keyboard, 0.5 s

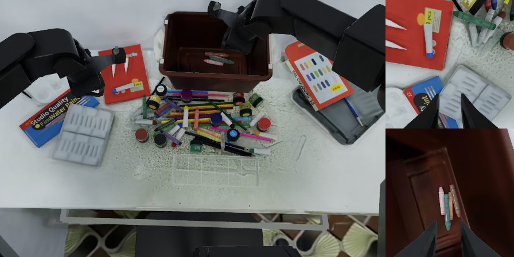R 97 616 465, -38 89 25, 33 -12 94, 27. L -233 610 319, 9 100 4, 39 0 -92, 25. Camera 731, 1 94 33, 100 -1 0

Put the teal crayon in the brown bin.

R> d31 r43 s31
